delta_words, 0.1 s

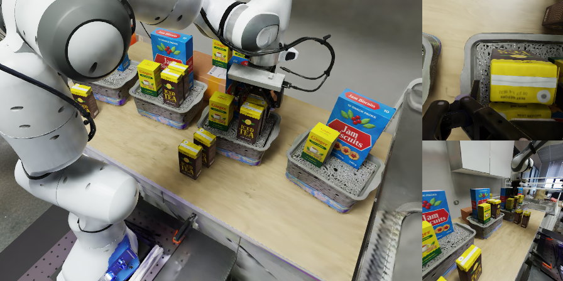R 140 594 671, -3 100 -9, -91 1 42, 85. Camera 790, 2 73 68, 100 -2 0

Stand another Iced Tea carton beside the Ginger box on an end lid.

R up 6 near 1 tipaway 0 open 1
